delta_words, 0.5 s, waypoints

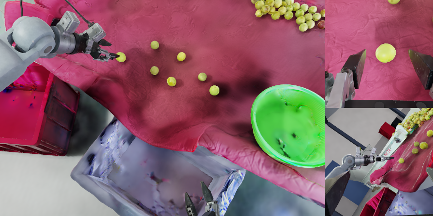R 76 710 26, -34 -15 93, 52 79 32, 101. L -187 769 498, 53 77 36, 56 0 -83, 58. Camera 1166, -1 94 34, 100 1 0

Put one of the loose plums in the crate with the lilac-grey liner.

R left 8 down 8 near 1 ccw 1 tipleft 2 L right 5 down 7 away 5 tipnear 1 tipleft 1 close 1
